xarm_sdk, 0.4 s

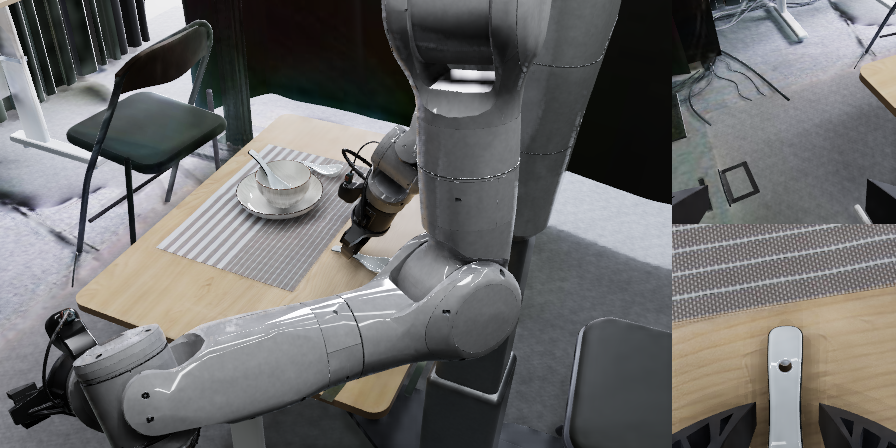R 259 -175 22, 40 -7 -91, -17 -99 0, 30. L 368 414 228, 76 -30 -57, -38 -92 -3, 80. Camera -146 775 843, 34 -73 -59, -91 -42 0
right.set_servo_cartesian([259.0, -174.7, 21.6, 179.9, -24.0, -9.8])
right.set_gripper_position(315)
left.set_servo_cartesian([368.3, 414.1, 228.2, -177.2, -54.9, -24.8])
left.set_gripper_position(850)

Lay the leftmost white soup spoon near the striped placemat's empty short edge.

right.set_servo_cartesian([263.6, -175.1, 15.1, 179.9, -24.2, -9.5])
right.set_gripper_position(322)
